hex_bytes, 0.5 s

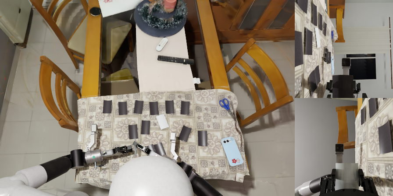R -52 1135 218, -86 7 51, 10 99 3, 49. L -90 1127 198, 98 0 20, 0 -100 0, 69. Camera 1243, 0 92 38, 100 0 0

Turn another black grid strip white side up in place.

7658648125536974A061B99E7FE6257F097A805002
